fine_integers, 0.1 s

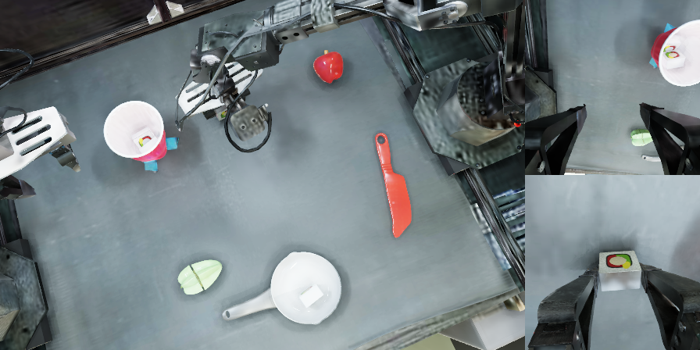R 196 -40 22, 1 2 -100, -18 98 2, 37. L 111 234 189, 0 0 -100, 14 -99 0, 60. Camera -117 0 724, 22 -8 -97, -37 -93 0
19639,-3968,2233,-2863,31191,362,3661,11148,23363,18880,31326,2230,-32,6023

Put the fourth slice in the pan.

19160,-4259,2108,-2838,31222,214,2140,11149,23360,18895,31321,2214,-21,6100
